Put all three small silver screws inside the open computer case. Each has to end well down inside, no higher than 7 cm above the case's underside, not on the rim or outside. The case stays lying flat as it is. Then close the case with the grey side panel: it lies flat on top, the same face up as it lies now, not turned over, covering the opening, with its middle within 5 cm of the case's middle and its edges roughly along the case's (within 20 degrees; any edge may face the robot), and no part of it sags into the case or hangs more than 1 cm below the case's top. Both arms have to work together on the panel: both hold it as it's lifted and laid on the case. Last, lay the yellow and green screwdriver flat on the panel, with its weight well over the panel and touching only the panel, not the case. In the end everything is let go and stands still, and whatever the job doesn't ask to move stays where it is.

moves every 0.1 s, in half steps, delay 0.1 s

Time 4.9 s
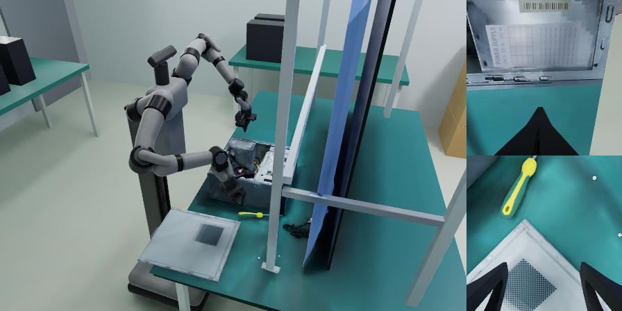C534 R508750524533594504540490409062e421677501 L516736654498600501406498535000e461630696

R542540497510522492500 L499500496
R541540502508520493495
R553542493507524491495
R552542491509524490500
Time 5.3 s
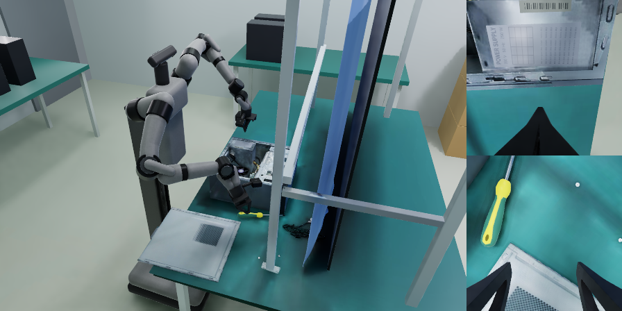C534 R518758521539592502524492403055e425688505 L517736654499600500407499536000e461630696

R550546496509526490500e517572541
R555546492508528488500e521580550
R539544502508522493500
R534550506510522492492
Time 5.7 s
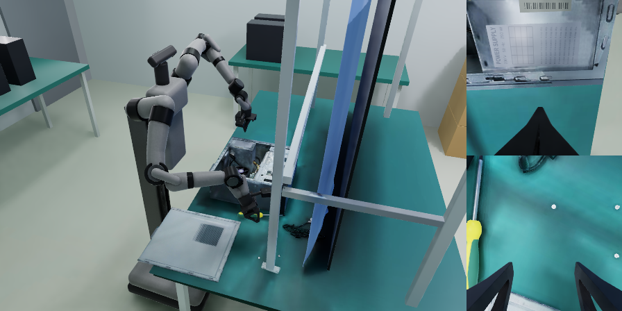C534 R527766518545590499507496400054e429700513 L517736654499600500407499536000e461630696

R549548495508528488492
R540538492505524492495e521550552
R531536503504514494500e520542548
R529538510507508495500
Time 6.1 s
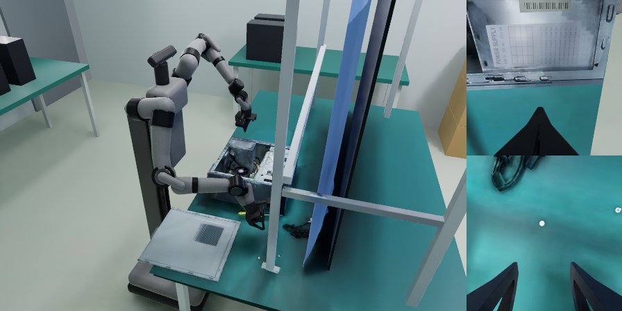C534 R534772514549587493492496400047e433706519 L516736654499600500407499536000e461630696

R519530512506504498500
R517524506
R524520502
R520522503e520510525
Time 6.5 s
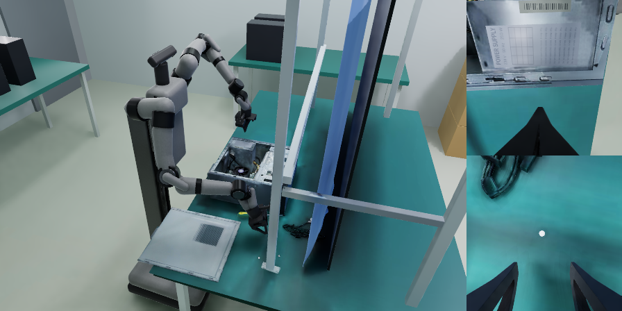C534 R537778513549587492489498401047e437709524 L516736654499600500407499536000e461630696

R516516509e514514525
R512516515
R507520512
R507516508
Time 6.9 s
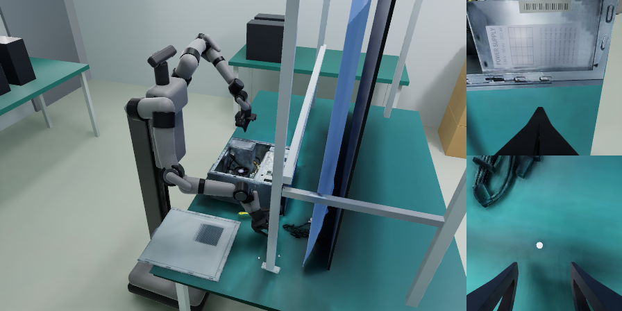C534 R539782513549587493489498401047e440709526 L516736654499600500407499536000e461630696

R511508507
R512504508
R510508509
R510510509
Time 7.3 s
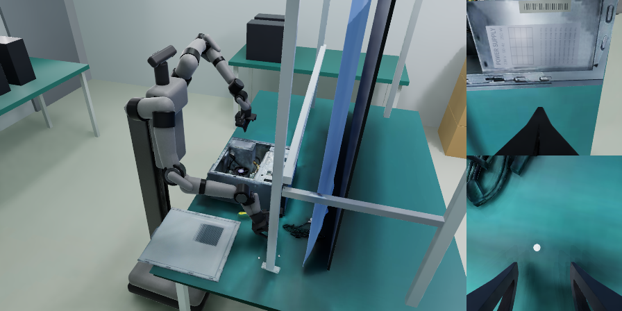C534 R540784513549587493489498401047e441709527 L516736654499600500407499536000e461630696

R508506510e505508513
R506500511e500510513
R502500512
R499506513
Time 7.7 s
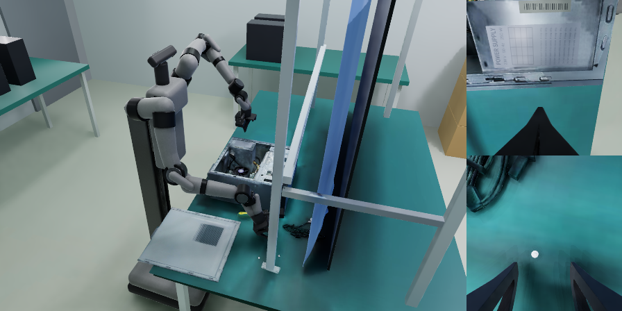C534 R541783513550586493490497401047e442710528 L516736654499600500407499536000e461630696

R498506511
R500504511
R498504507
R500502504
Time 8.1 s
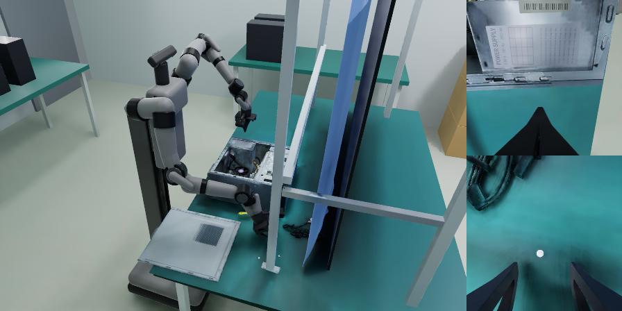C534 R541784514550587494490498400047e442710529 L516736654499600500407499536000e461630696

hold
hold
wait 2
R504502500502500499475
R509502501500500500475
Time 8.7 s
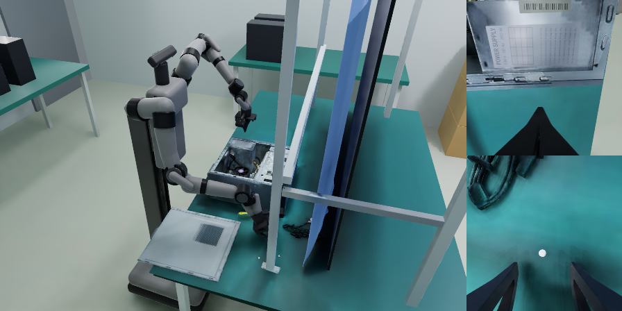C534 R541785514549587495490499400027e442710529 L516736654499600500407499536000e461630696

R513500500500500500487
R515494499
R516492498
R516498498
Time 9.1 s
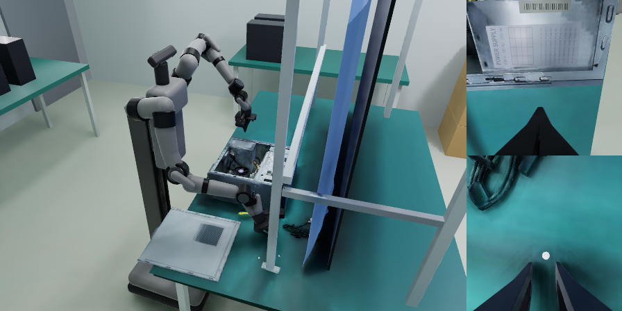C534 R542785515548587495490500400021e444709530 L516736654499600500407499536000e461630696

R516500498
R518496497
R514494497
R509496497
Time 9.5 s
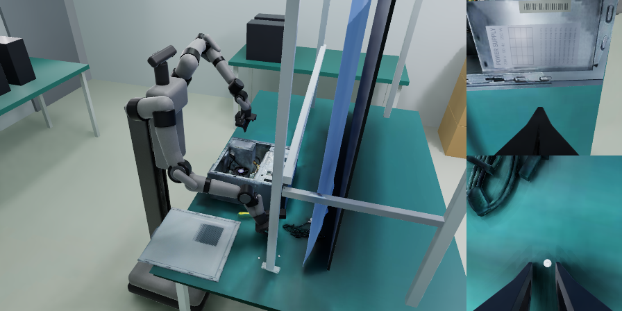C534 R543786515548587495491500400021e446709531 L516736654499600500407499536000e461630696

R507500497
R506502498
R500500500500500500500
R500500500
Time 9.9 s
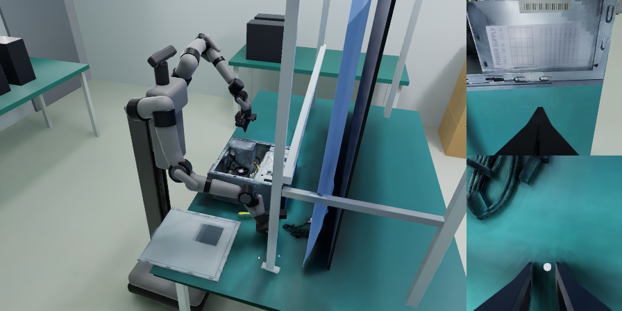C534 R544786515549587495491499400021e446708531 L516736654499600500407499536000e461630696

hold
hold
R502500499500500500480
R502500499500500500480
R501500502500500500493
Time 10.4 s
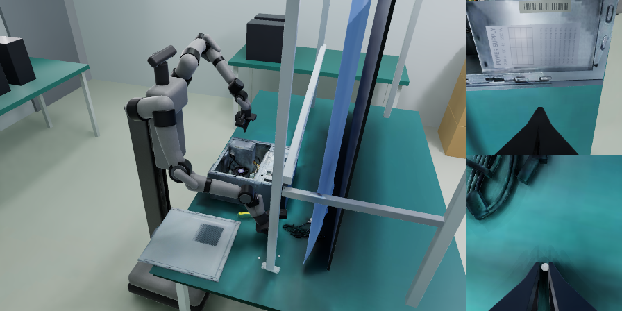C534 R544786514549587495490499400002e447708531 L516736654499600500407499536000e461630696

hold
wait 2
R499492498
R499484498
R496466500
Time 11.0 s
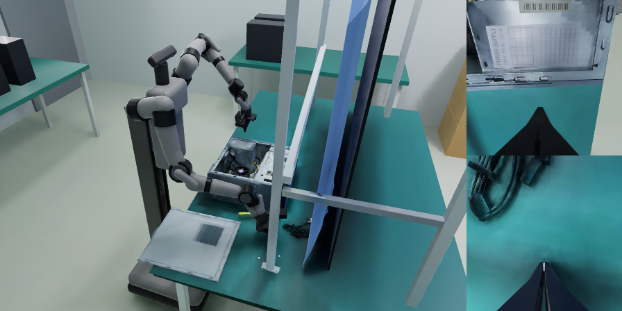C534 R544785516549587496491501400002e446708530 L516736654499600500407499536000e461630696

R490454495
R492470495
R493494492
R493506492
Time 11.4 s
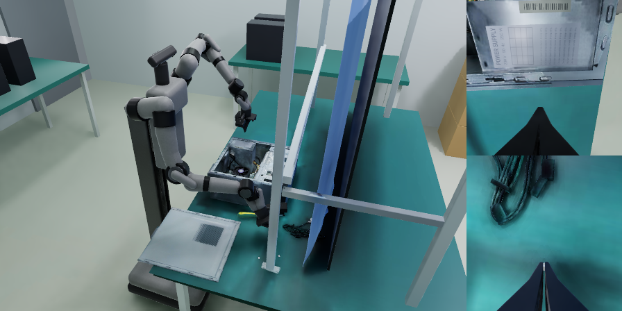C534 R544778516550587496491501400002e444709529 L516736654499600500407499536000e461630696

R493504494
R495502493
R495500493
R498500494
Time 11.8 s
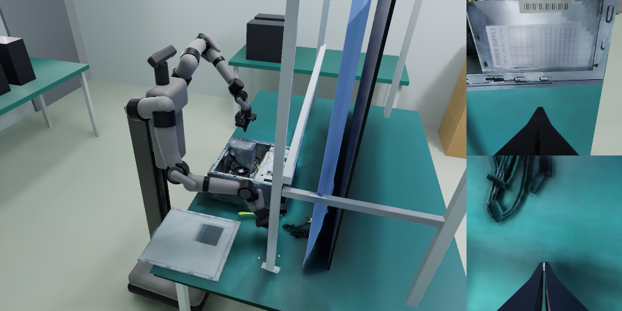C534 R543779515549587495491500400002e443709529 L516736654499600500407499536000e461630696

hold
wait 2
R495484508499494503500
R492468518498486505500
R488438530495476508500
